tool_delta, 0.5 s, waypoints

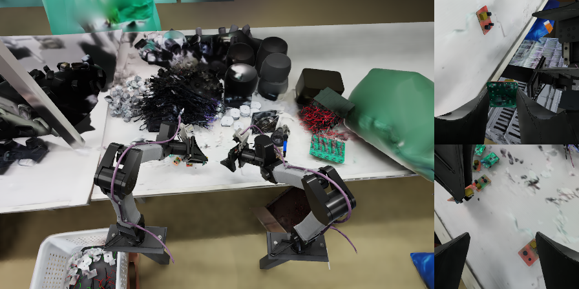R 61 890 494, -81 35 47, 55 17 82, 76. L -39 909 488, 89 43 13, 45 -88 -16, 30. Camera 1003, 2 85 53, 100 -2 0

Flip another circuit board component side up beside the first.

R519470483544525478501 L490558506451498476490
